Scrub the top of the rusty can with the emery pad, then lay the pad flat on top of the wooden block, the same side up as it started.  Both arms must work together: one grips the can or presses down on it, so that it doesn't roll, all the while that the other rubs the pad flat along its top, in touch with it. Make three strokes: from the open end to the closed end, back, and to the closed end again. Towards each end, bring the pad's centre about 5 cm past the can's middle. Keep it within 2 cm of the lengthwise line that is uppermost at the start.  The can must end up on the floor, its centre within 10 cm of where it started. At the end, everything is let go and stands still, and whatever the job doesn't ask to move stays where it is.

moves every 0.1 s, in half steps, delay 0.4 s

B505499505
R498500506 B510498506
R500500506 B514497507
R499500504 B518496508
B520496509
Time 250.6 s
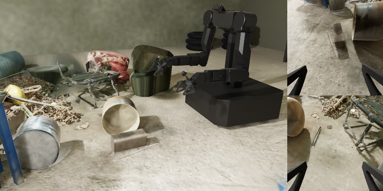C520 R516643786416552484471484594099e626619826 L557643654423554466469515594099e670619684

B520496509
B520495509
B520495509
B520495508
B520495508
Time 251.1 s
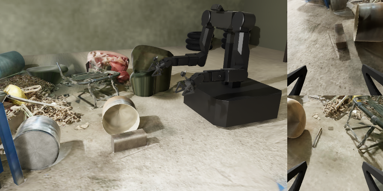C520 R512643782417552482470484594099e621619825 L554643651423554465468515593099e668619683

B520495509
B520495509
B520495509
B520495509
B520495509
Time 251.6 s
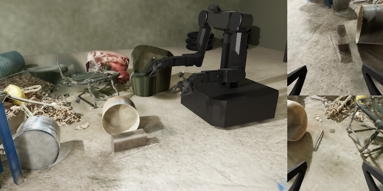C520 R504643777417552480468484593099e613619822 L550643647424554463465515593099e663619682

B520495508
B520495508
B520495509
B520495509
B520496509
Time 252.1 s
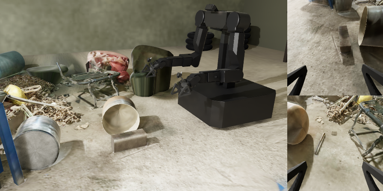C520 R499643772418552478466484592099e606619820 L547643644425554461464515592099e659619681

B520496509
B520496508
B520495508
B520495508
B520495509
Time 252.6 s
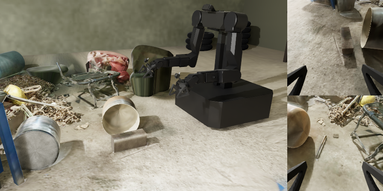C520 R492643767418553477463484592099e598619817 L543643639426554459461515591099e654619679

B520495509
B520495509
B520495509
B520495509
B520495509
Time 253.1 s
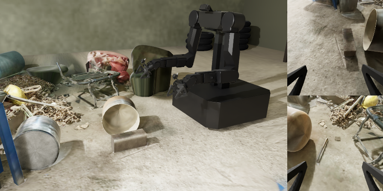C520 R485643762419553475461484591099e591619815 L540643636427554458459515590099e650619678

B520495509
B520495508
B520495508
B520495509
B520495509
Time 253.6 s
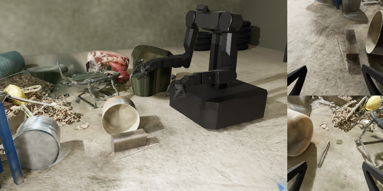C520 R480643757419553473460484590099e584619812 L537643632428554456458515589099e646619676

B520495509
B520495509
B520495508
B520495508
B520495509
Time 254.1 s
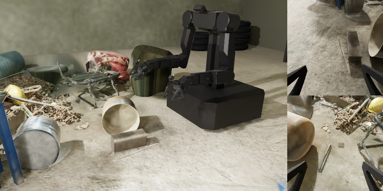C520 R473643751420553471457484589099e576619809 L534643627429554455455515588099e641619674

B520495509
B520495509
B520495509
B520495508
B520495508
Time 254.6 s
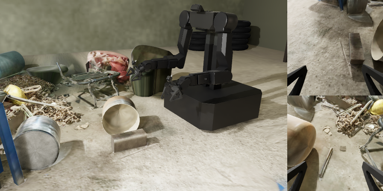C520 R467643746421553469455484588099e569619805 L530643623430554453453515587099e637619673

B520495508
B520495509
B520495509
B520495509
B520495509
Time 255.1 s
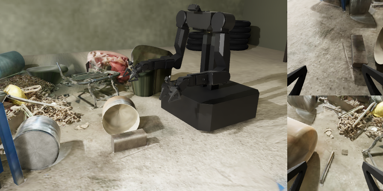C520 R462643741421553468454484587099e563619802 L527643620431554452452515586099e633619671

B520495509
B520496509
B519496509
B520496508
B520496508
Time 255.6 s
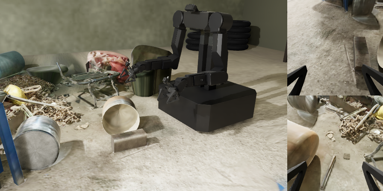C520 R457643735422553466452484586099e556619799 L524643615432554450450515585099e629619669

B520496509
B520496509
B520497509
B520497509
B520497509
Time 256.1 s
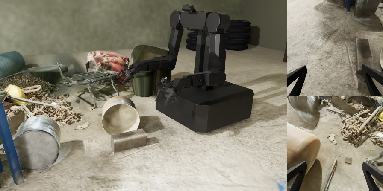C520 R451643730423553465450484585099e549619796 L522643611433554449448515584099e625619667

B520497509
B520497508
B520497508
B520497508
B521497509
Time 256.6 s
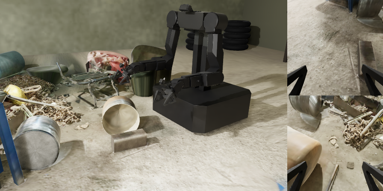C520 R446643724423553463448484584099e542619792 L519643607434554447446515583099e621619665

B521497509
B521498509
B521498509
B520498509
B520497509
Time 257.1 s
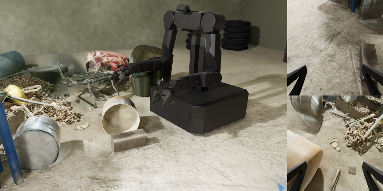C520 R440643718424553461446484583099e535619788 L516643603435554446444515582099e617619663

B520497509
B520497508
B521497508
B521497509
B521497509
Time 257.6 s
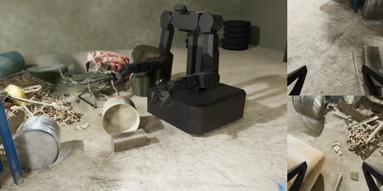C520 R435643711425553459444484582099e528619784 L514643598436554444443515580099e613619661

B521497509
B520497509
B520498509
B520498508
B520498508
